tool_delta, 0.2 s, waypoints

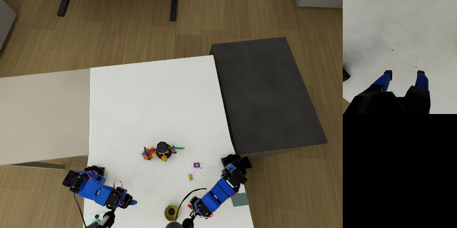R 97 849 -112, -7 100 -5, -70 -1 72, 51. L -186 801 -74, 3 100 -2, 86 -4 -51, 45. Camera 894, -1 94 33, 100 1 0

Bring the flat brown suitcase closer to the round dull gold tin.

R500500500500500500490 L500500500500500500501
